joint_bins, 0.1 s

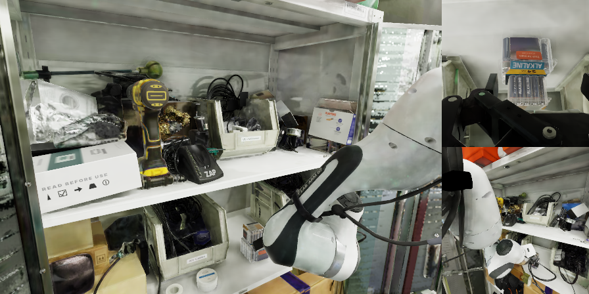R joints -16 37 21 -122 26 207 -32, 707 -6 80, 70 0 -72, 1 100 1, 89. Camera 168 436 527, 86 -45 -22, -46 -89 1

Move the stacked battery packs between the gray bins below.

128 128 127 128 128 128 128 254
